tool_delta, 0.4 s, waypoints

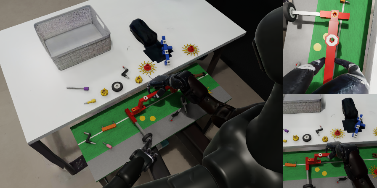R 49 879 559, -29 92 -25, -65 1 76, 16, tips 1 91 166, -1 129 182, -14 93 121, -32 100 124, -51 106 119. L 42 957 367, 45 21 87, -24 96 -10, 17, tips -3 105 161, -4 146 168, 12 111 112, 28 109 113, 48 110 110. Camera 882, 0 84 55, 100 0 0

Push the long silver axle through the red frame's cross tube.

R501502497500500499484i500499500 L496499499513500493483t500499500i500500500
